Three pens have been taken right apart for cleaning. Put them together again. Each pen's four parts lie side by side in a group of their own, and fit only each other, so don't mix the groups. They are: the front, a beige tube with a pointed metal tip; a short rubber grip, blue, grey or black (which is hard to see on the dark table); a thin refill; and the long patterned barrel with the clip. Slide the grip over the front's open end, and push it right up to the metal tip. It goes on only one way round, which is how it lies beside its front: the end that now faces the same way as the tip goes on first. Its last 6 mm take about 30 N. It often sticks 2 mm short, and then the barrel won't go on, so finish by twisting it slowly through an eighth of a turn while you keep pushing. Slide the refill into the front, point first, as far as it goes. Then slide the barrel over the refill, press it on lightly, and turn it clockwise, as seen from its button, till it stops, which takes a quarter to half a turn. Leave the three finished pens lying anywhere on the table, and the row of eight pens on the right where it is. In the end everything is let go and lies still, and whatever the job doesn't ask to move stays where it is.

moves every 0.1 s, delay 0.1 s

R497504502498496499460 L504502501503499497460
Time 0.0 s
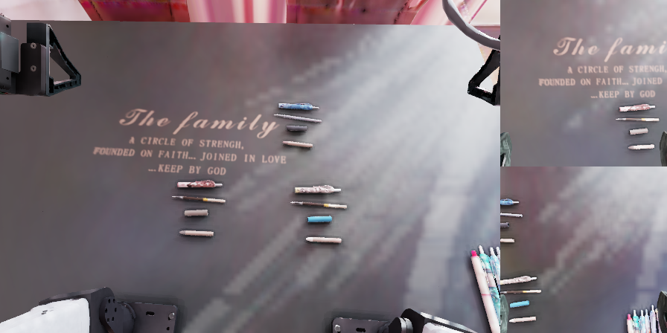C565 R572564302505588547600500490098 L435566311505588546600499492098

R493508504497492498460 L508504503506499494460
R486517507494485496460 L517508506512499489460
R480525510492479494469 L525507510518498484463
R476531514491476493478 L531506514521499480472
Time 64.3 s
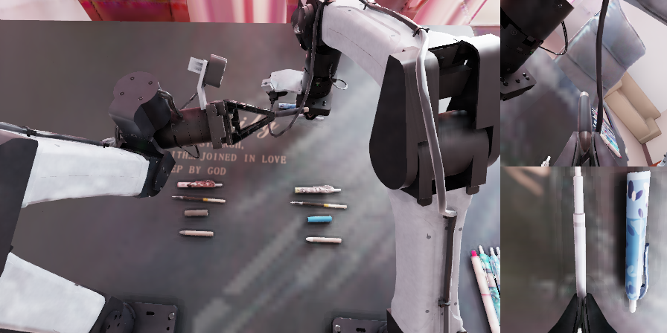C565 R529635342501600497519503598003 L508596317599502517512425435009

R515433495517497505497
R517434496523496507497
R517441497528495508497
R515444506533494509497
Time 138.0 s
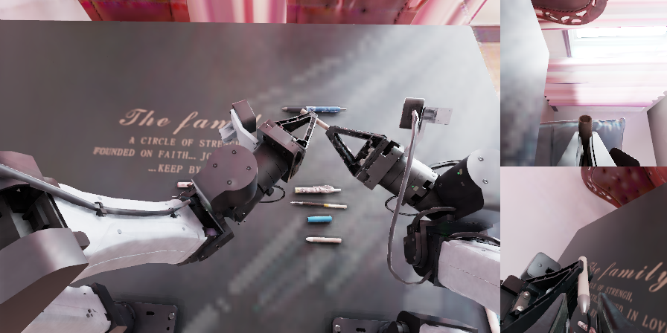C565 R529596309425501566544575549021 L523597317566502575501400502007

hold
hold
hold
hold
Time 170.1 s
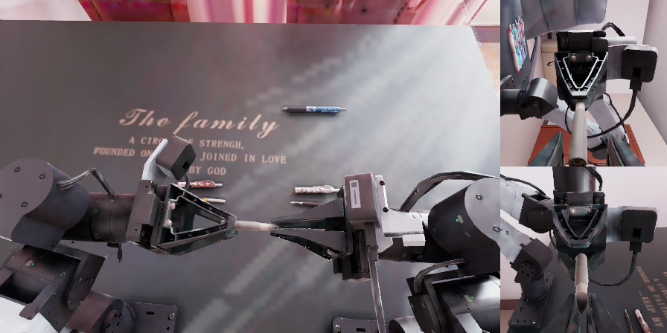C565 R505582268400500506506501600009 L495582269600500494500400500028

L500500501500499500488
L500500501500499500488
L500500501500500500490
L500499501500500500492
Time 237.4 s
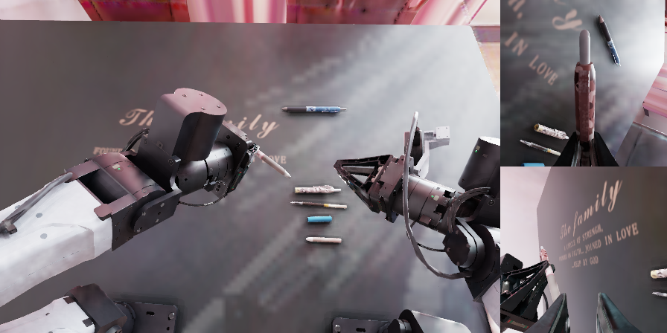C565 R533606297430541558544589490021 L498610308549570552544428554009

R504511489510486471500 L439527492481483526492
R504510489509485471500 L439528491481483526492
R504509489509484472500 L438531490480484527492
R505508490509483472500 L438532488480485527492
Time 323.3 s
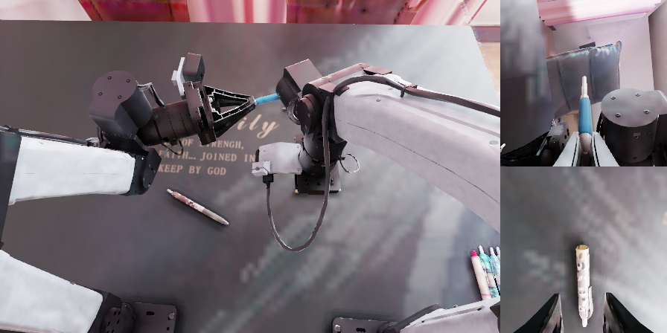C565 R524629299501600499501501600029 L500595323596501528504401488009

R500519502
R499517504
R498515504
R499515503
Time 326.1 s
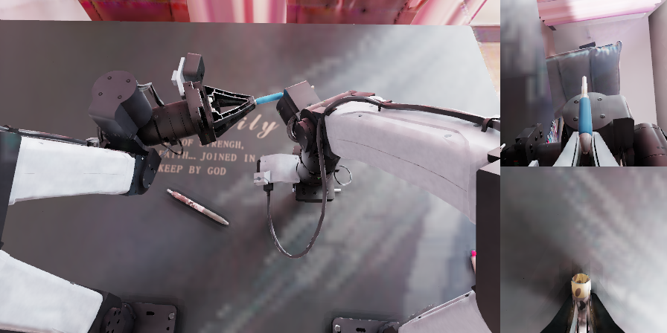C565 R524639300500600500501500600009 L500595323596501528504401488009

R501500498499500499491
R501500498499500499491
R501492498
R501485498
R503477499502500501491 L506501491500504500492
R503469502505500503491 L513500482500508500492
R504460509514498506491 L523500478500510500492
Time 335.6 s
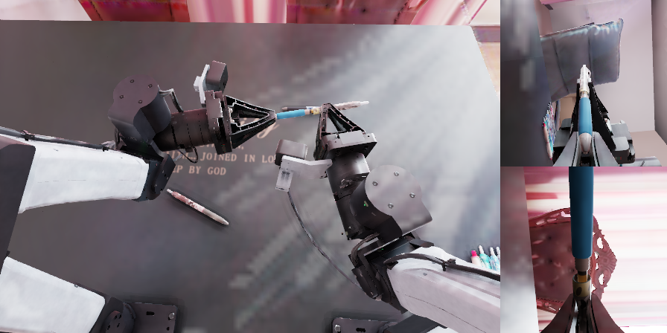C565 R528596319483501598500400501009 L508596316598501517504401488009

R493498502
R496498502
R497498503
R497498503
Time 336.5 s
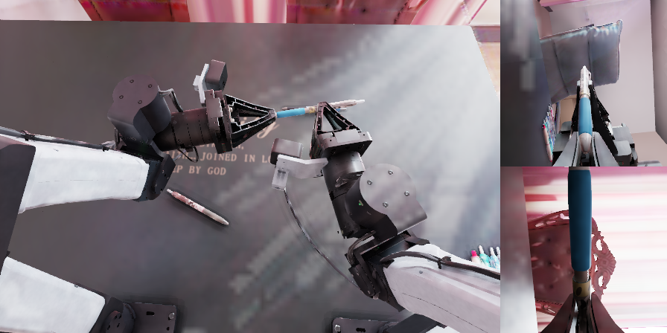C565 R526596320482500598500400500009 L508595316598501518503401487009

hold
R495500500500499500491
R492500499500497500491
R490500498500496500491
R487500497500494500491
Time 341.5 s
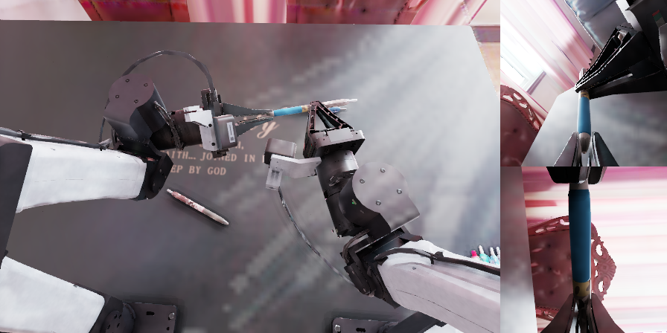C565 R523595320480500598501400500009 L507595316599500517513563423009

R494500499500496499491 L503503501552499509492
R494501499500496499491 L503503501553499510492
R494501499500496499491 L503502501554499510492
R494501499499496499491 L503502501555499510492
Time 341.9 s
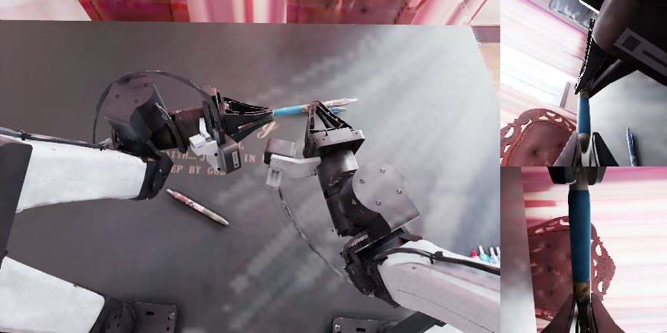C565 R523595320480500598501400500009 L507595316599500517507590457009

R494500499499496499491 L503502501555499510492
R494500499499496499491 L503502501555499510492
R494500499499496499491 L503502501555499510492
R495500498499496499491 L504502500555499510492
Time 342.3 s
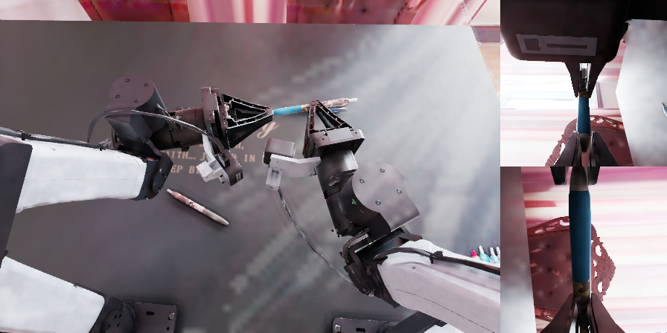C565 R523595320479500598501400500009 L507595316599501517499600502009

R495501498499496499491 L504502500541499507492
R495501498499496499491 L504502500527499505492
R495501498500496499491 L504502500516499503492
R495501498499496499491 L504502500510499502492
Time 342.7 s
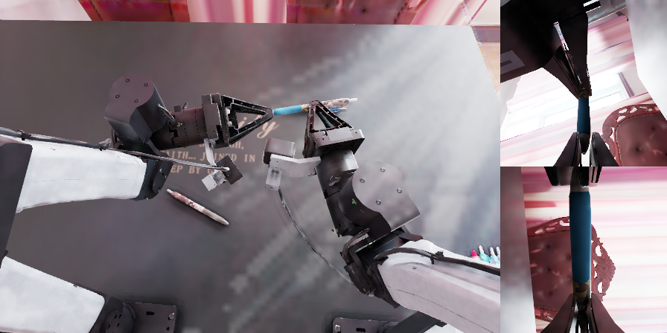C565 R523595320479500598501400500009 L507595316599501517493593535009

R495501498499496499491 L504502500507499501492
R495501498499496499491 L504502500506499501492
R495501499499496499491 L504502500506499501492
R495501499499496499491 L504502500505499501492
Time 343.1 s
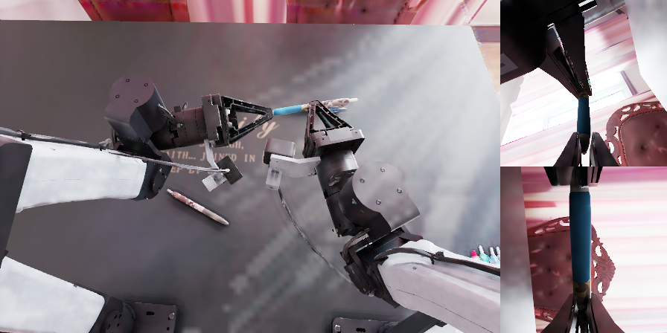C565 R523595320479500598501400500009 L507595316599501517493592538009

R495501498499496499491 L504502500505499501492
R495501498499496499491 L504502500505499501492
R495501498499496499491 L504502500505499501492
R495501499499496499491 L504502500505499501492
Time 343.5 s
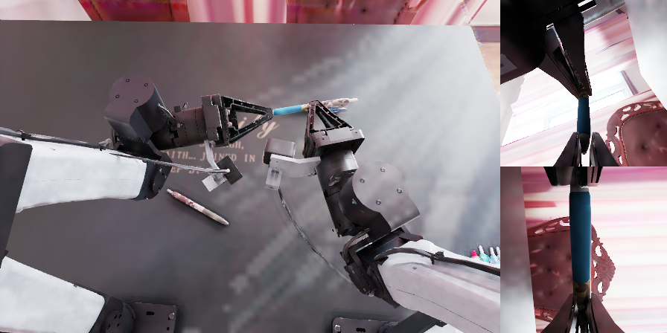C565 R523595320479500598501400500009 L507595316599501517493592539009

R495501499499496499491 L504502500504499501492
R502501500499500499491 L504502500503499500514
R509502502499504499491 L504502500501499500514
R509502502499504499491 L504502500501500500511
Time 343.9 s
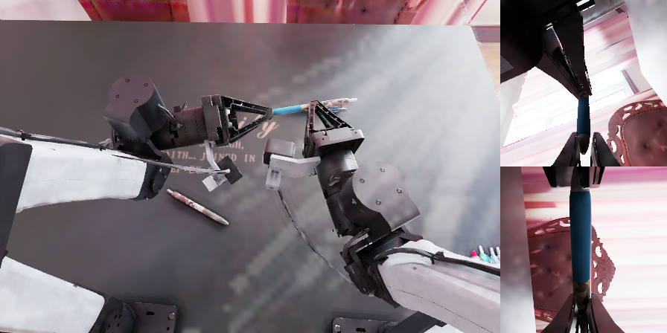C565 R520595319475500597501400500009 L507595316598500518492591541016

R524499506500512500491 L502505499497501501500
R535498509501515500491 L495506498496501501500
R542498511501516500491 L491507496495502501500
R546500510497517498491 L491507496496502501500
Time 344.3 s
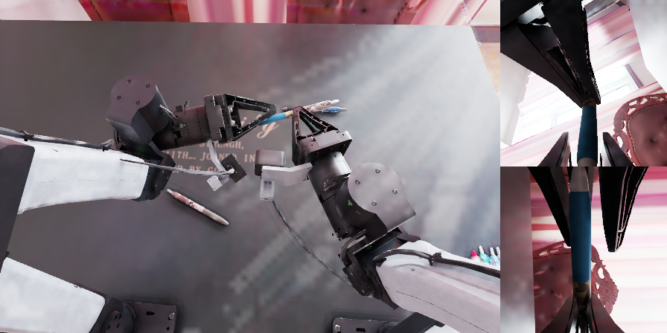C565 R516596318466501594500400501009 L508594317598499519492589545022

R547502507494517496491 L492507495496502501500
R544506501488515493491 L500507494497503501500
R542514499482514490491 L506507494497503501500
R540523497477514487491 L506507494497503501500
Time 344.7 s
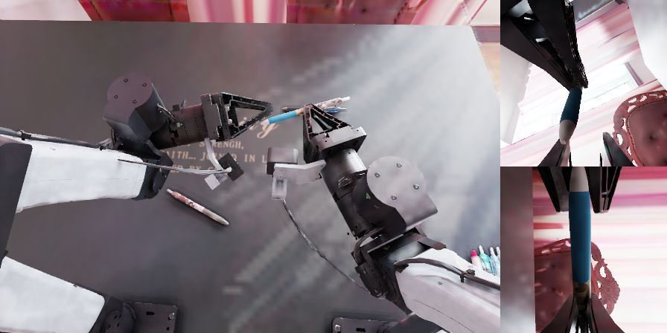C565 R520594318466504594499400504009 L507594318598499520491589545022

R538531495473514484491 L504506495496503501500
R537539492470513483491 L502506497496502501500
R538541490470513482491 L500507498495502501500
R539540488471513481491 L500507498495502501500
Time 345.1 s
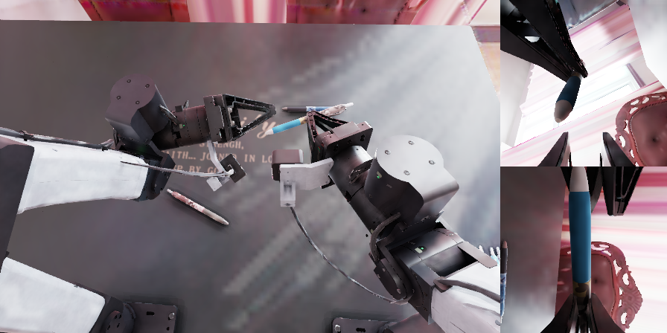C565 R521596314463527589489404524009 L508594317598499519492588547022

R538537487472513481491 L500507498495502501500
R538534486473513481491 L500506498495502501500
R537532485474512481491 L500506498496501501500
R536533483474511480491 L500505498496501500500
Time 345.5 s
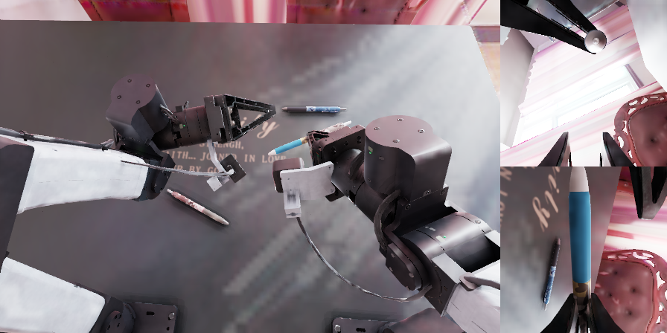C565 R522603309465552578478415547009 L508595317598500519491589545022

R536533482473511480491 L500504498
R536532482474510479491 L500503499
R535530481475509479491 L500502499
R533530480475508480491
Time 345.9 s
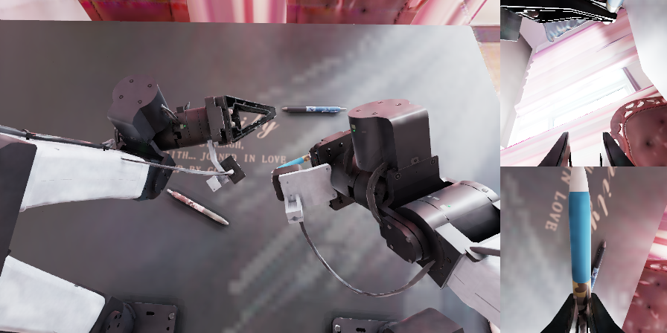C565 R524610304471574561469432567009 L508596317598501518491590543022

R533529479475508480491
R533527479475507480491
R532526479476507479491
R532526478476506479491
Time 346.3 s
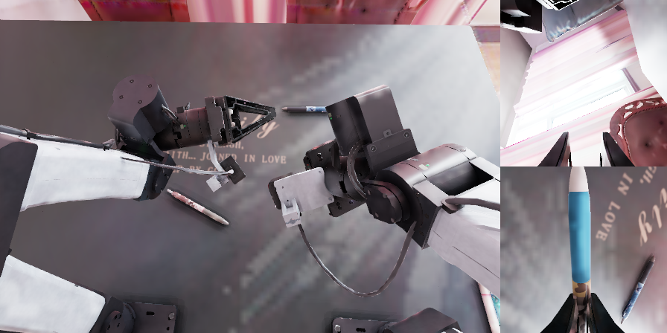C565 R524617299477589539462455581009 L508596317598501518492590542022

R532527477476506480491
R533527478475506480491
R532526479475506480491
R531525482480505481491
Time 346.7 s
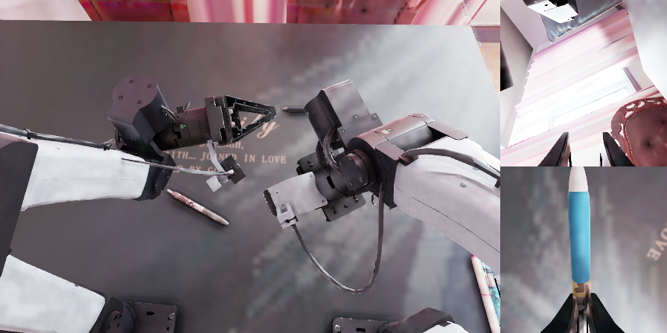C565 R524624294483597518458476587009 L508595317598500518492590543022

R531523484485504482491
R532516487490504484491
R531515492495504485491
R531514495497504486491
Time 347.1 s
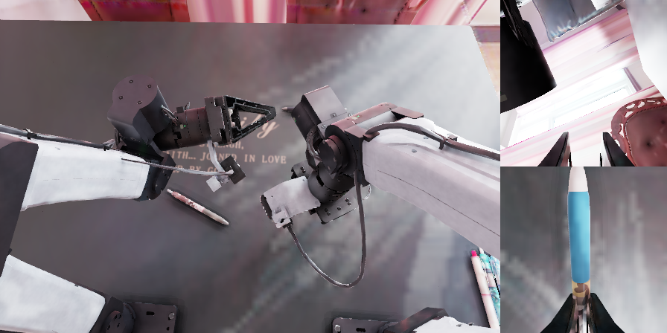C565 R524630290488599501456494590009 L508595316598500518492590543022

R531516496498504486491
R532516496498504486491
R532516496499504486491
R532515497499504486491
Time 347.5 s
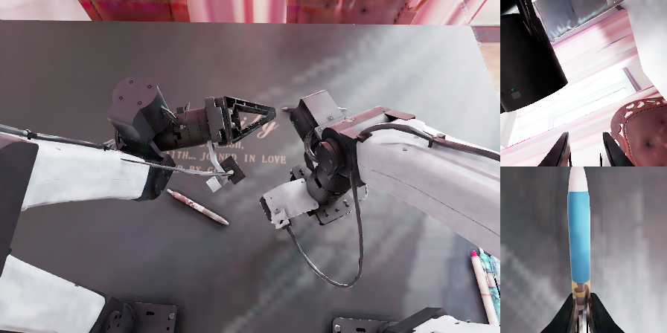C565 R524633290488599500456495590009 L508596316598500518492590543022

R532515496499504486491
R532515496499504486491
R532514496499504486491
R532512497499504486491
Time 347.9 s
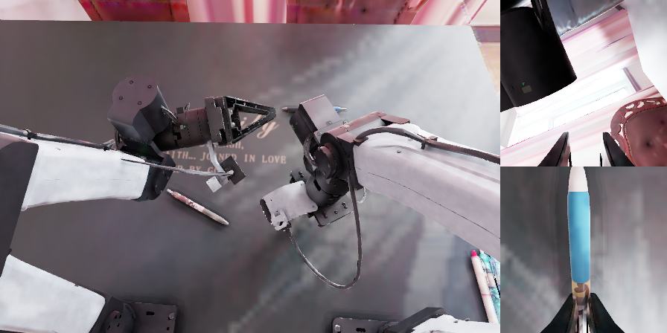C565 R524635290488599500456495590009 L508596316598500518492590543022

R532510497499504486491
R532508496499504486491
R532508495499504486491
R533508495498504486491
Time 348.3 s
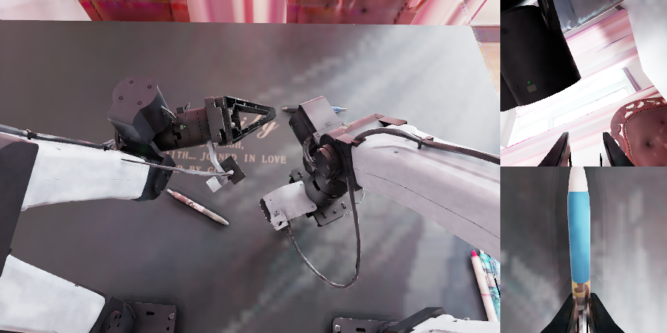C565 R523636290488599501456494590009 L508596316598500518492590543022

R533507495498504486491
R530506496499504486491
R527504497500503487491
R521503499500502489491
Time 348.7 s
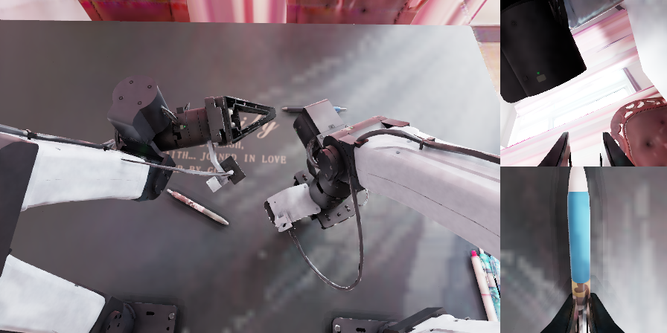C565 R527637289492600499458498591009 L508596316598500518492590543022

R516501501501501491491
R511500503502501494491
R506499503502500496491
R503499502
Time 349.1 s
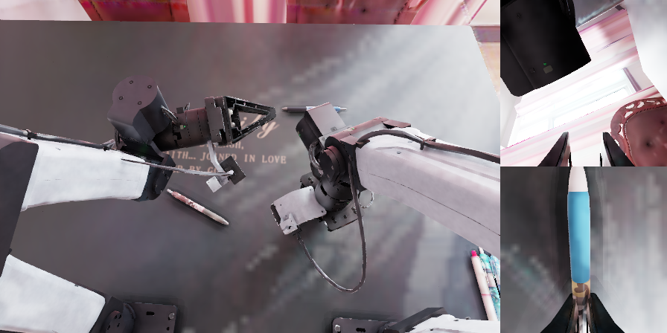C565 R531638288499600499459501591009 L508596316598500518492590543022

hold
hold
R498499501
R498499501
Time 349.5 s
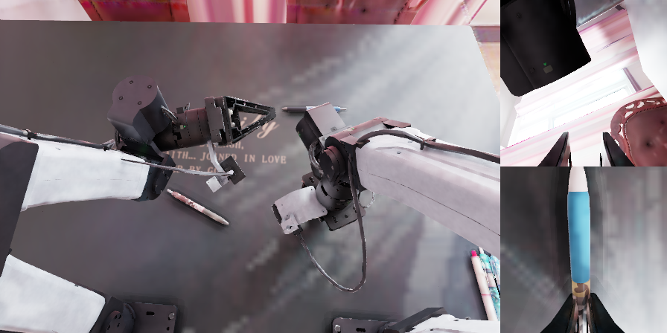C565 R532638289501600499459501591009 L508596316598500518492590543022

R498499501
R498499501
R498499501
R498499501
R498499501
hold
R498499501500500501521
R499499501500500501521
R499499501500500501517
R498499501
R499499501
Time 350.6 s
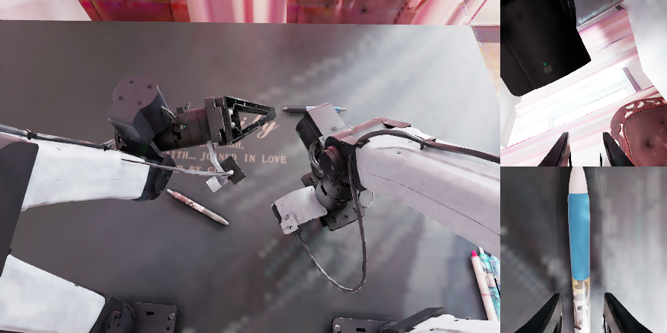C565 R531638288501600499459501591028 L508596316598500518492590543022

hold
R499492501
R499484501
R500470501
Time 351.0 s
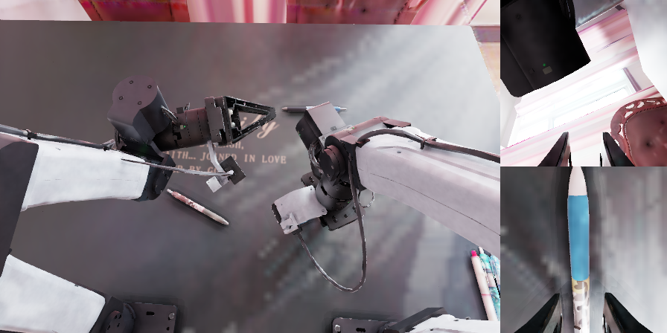C565 R531637289500600499459501591028 L508596316598500518492590543022

R500460499
R502454496
R503454493497500499500
R504463490496500498500
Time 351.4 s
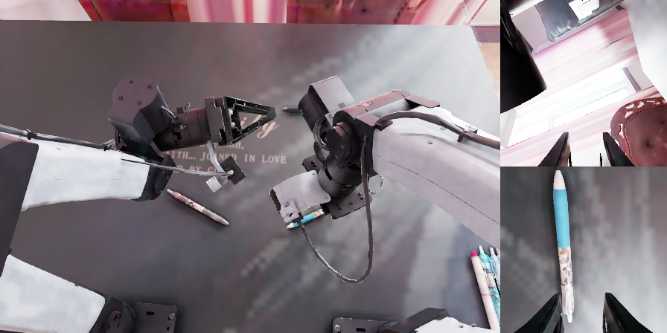C565 R530625291499600503459497591028 L508596316598500518492590543022

R505471489495500498500
R505485488495500498500
R505493490496500498500
R504498493
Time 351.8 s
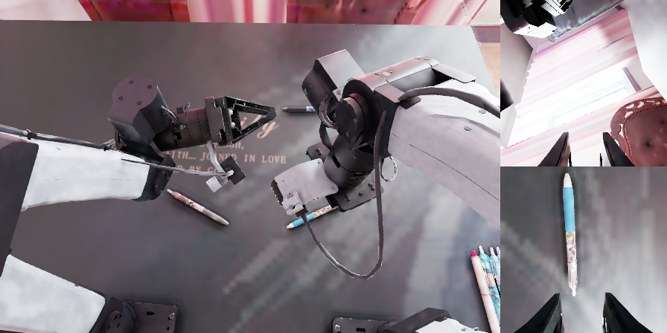C565 R530616290499600501459499591028 L508596316598500518492590543022

R502498496
R501498498
R501498499
R501498499
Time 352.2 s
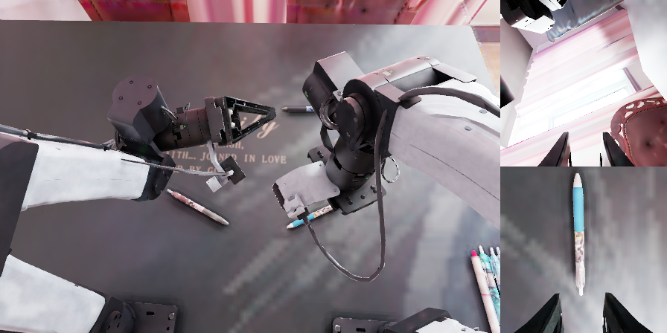C565 R531616289500600499459501591028 L508596316598500518492590543022

hold
hold
hold
hold
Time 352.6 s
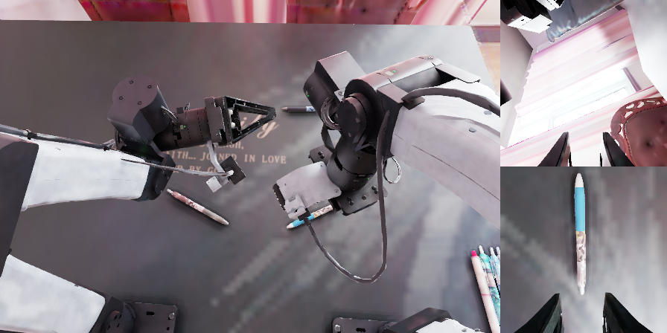C565 R531615289500600499459501591028 L508596316598500518492590543022

hold
hold
hold
hold
